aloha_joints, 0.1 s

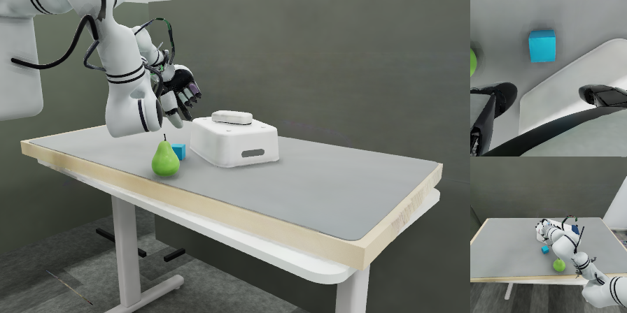R joints 25 -90 -117 113 -15 -75 -10, 427 128 116, 8 -14 -99, 96 26 4, 67, tips -8 22 156, -8 115 164, -17 65 85, -34 67 76, -52 69 66. Camera -564 -546 347, 85 44 -28, 46 -89 0
[0.436, -1.574, -2.048, 1.972, -0.262, -1.316, -0.172, 0.72, -0.008, 0.022, 0.156, -0.008, 0.115, 0.164, -0.017, 0.065, 0.085, -0.034, 0.067, 0.076, -0.052, 0.069, 0.066]

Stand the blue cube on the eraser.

[0.397, -1.615, -2.138, 1.891, -0.388, -1.265, -0.154, 0.69, -0.008, 0.022, 0.156, -0.008, 0.115, 0.164, -0.017, 0.065, 0.085, -0.034, 0.067, 0.076, -0.052, 0.069, 0.066]
